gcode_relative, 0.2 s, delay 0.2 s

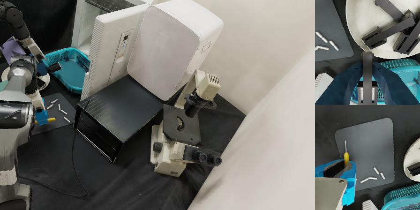R 268 -36 46, 17 -4 -98, 42 91 4, 11. L 402 161 100, 29 -21 -94, 35 93 -10, 15. Camera -108 -560 879, 71 23 -67, 57 -75 35

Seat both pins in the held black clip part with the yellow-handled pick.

T1 G91 G1 X0.2 Y0.8 Z-4.7 A-0.1 B-0.1 C0.1 S6.3
T2 G91 G1 X47.0 Y14.1 Z-14.8 A0.9 B-1.5 C3.5 S10.0
